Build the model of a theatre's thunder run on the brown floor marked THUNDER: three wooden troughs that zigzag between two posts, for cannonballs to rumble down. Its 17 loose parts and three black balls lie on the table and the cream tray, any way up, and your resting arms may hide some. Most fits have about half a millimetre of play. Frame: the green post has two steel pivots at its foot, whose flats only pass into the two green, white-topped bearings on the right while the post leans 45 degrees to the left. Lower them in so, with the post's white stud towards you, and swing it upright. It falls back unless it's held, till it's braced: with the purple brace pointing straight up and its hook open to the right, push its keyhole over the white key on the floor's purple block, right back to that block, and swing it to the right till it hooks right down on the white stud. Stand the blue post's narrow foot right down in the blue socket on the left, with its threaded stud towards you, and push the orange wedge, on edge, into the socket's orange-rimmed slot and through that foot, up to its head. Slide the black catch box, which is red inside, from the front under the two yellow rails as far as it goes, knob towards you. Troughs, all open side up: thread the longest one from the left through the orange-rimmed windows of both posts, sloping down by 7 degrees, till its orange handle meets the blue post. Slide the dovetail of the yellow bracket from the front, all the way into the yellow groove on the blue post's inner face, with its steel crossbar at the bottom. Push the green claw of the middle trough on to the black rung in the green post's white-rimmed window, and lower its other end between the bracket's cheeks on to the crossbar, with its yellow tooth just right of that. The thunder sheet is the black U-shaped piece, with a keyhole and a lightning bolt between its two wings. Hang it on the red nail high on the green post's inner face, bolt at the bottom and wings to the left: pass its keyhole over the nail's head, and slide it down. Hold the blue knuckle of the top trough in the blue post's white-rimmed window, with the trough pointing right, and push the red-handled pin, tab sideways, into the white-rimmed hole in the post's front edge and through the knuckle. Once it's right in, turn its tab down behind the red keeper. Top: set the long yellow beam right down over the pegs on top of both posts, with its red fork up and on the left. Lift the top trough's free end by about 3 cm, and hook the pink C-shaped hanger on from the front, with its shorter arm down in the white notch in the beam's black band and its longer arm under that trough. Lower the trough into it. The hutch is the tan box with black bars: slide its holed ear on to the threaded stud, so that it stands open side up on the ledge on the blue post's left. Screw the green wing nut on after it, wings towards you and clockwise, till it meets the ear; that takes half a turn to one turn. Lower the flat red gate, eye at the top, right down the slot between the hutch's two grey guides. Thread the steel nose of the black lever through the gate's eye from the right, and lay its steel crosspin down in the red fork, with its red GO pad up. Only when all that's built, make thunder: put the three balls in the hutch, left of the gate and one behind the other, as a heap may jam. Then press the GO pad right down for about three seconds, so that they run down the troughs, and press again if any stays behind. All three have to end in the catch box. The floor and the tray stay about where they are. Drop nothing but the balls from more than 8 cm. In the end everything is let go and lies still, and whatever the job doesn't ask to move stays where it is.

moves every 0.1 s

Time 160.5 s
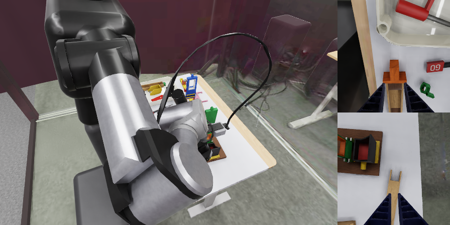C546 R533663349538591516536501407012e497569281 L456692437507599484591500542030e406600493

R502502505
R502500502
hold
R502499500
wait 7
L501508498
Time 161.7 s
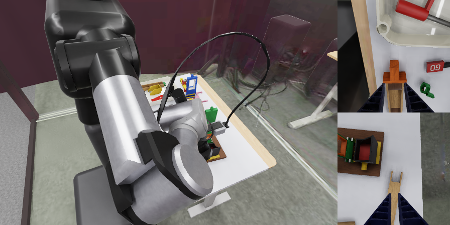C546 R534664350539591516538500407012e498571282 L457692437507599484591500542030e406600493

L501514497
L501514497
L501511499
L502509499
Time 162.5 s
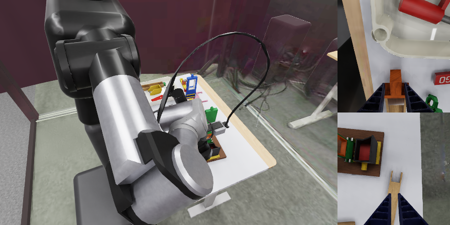C546 R534664350539591516538500407012e498571282 L457700435506599484591501542030e407604489

L502506499
L502503500
L502501500
L502500500
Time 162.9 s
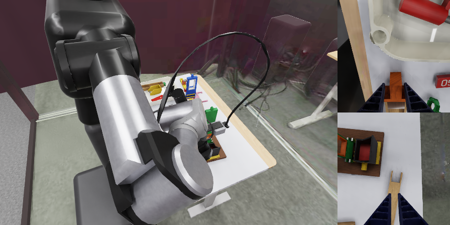C546 R534664350539591516538500407012e498571282 L457702435506599484591501542030e407605489

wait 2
L502499500
hold
L501500500500500500469
L501500500500500500469
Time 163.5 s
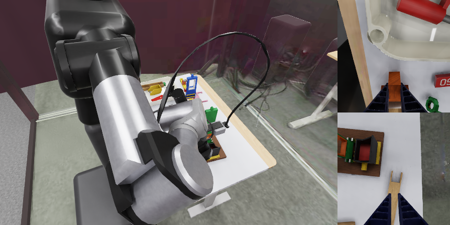C546 R534664350539591516538500407012e498571282 L457702435507599484591500542017e407605489

L500500500500500500482
L500500500500500500484
L500500500500500500484
L500500499500500500484
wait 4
R499500506502501499500 L500496500
R497500512504502499500 L500493500
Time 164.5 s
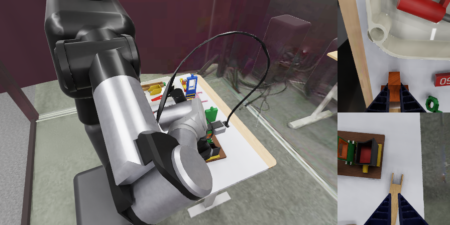C546 R534663351540590517536501407012e497573282 L457701435507599484591501542016e407604489

R491501524508504500500 L500486500
R490501532510505499500 L499482501
R490501527508503500500 L500484500
R489501526508503500500 L494485501
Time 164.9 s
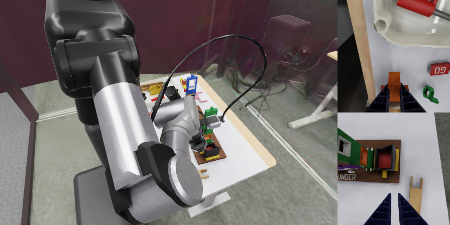C546 R532663362544586525531512406012e494582284 L457695435507599484591500542016e406602491

R490501531510505500500 L489482503
R486501536511505501500 L486480504
R488500535510505500500e482533513 L483480508501501500490
R488501535510504500500e480532515 L479481513
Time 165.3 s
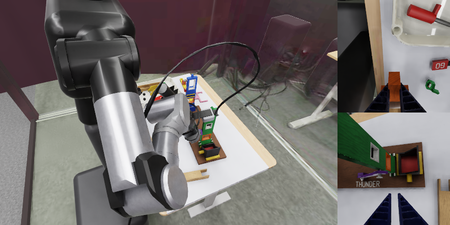C546 R529663377547581535524526407012e489594289 L451687438506599485591500541016e402595495

R488501534511504501500 L477482516
R489502534511504501500 L482483521501501500490
R488502535511504501500 L486484526
R488502535511504502500 L488485529501502500490
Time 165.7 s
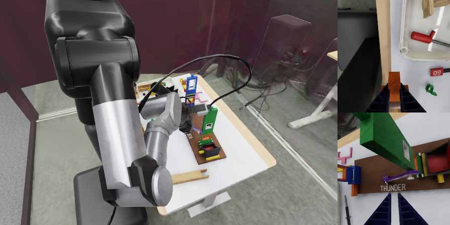C546 R526662392550574545518541411012e482604296 L444681447506599486592500540016e398581502

R489503534511504502500 L492488532
R490503535511504501500e476521520 L496489534501502501490
R488504534511504502500e475520521 L498490536502502501490
R489505534511503503500 L503492537503502500490
